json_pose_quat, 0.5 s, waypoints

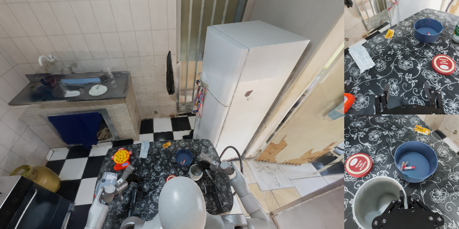R 444 -167 150, 43 64 -64, 87 -49 9, 5. L 380 277 184, 66 -54 -53, -64 -77 0, 71. Camera -72 37 1257, 70 -2 -71, -4 -100 -2
{"right": {"position": [0.444, -0.167, 0.150], "rotation": [0.175, -0.772, -0.475, -0.384], "gripper": 0.005}, "left": {"position": [0.380, 0.277, 0.184], "rotation": [0.163, 0.822, -0.297, 0.459], "gripper": 0.071}}

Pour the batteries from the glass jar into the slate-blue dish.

{"right": {"position": [0.442, -0.166, 0.127], "rotation": [0.190, -0.776, -0.468, -0.378], "gripper": 0.000}, "left": {"position": [0.380, 0.277, 0.183], "rotation": [0.163, 0.822, -0.297, 0.458], "gripper": 0.070}}
